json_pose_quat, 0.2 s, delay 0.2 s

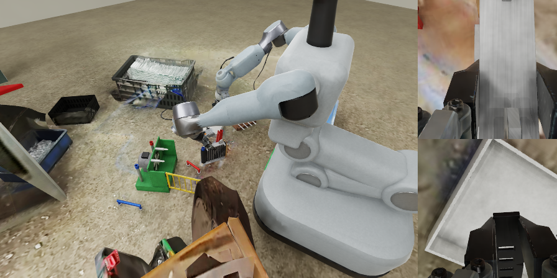R 459 -243 151, 13 1 -99, 75 65 11, 15. L 373 -28 108, -36 -44 -82, -77 63 0, 29. Camera -36 773 1090, 34 -62 -71, -88 -48 0
{"right": {"position": [0.459, -0.243, 0.151], "rotation": [0.055, 0.416, 0.907, 0.033], "gripper": 0.015}, "left": {"position": [0.373, -0.028, 0.108], "rotation": [0.272, 0.408, -0.862, 0.128], "gripper": 0.029}}

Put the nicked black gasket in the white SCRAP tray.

{"right": {"position": [0.478, -0.239, 0.146], "rotation": [0.078, 0.373, 0.925, -0.003], "gripper": 0.000}, "left": {"position": [0.373, -0.028, 0.109], "rotation": [0.271, 0.407, -0.863, 0.128], "gripper": 0.000}}
